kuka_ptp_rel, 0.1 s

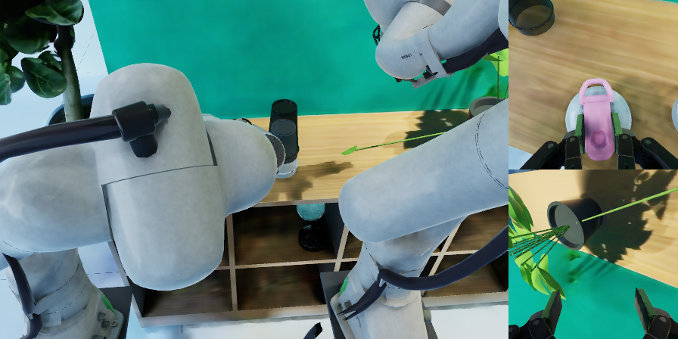R joints 20 -32 -32 -153 -71 126 -146, 421 -511 579, 25 -62 -75, 9 78 -62, 87. L joints 49 -51 -116 -149 -15 172 -80, 368 -17 336, 64 22 -74, 32 -95 1, 34. Camera -427 -18 1092, 73 -6 -68, -8 -100 0

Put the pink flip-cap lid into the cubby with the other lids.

R: GRIP(87.3)
L: PTP_REL {A1 -0.27, A2 -0.13, A3 0.10, A4 -0.05, A5 -0.02, A6 -0.12, A7 -0.04}
L: GRIP(0.0)
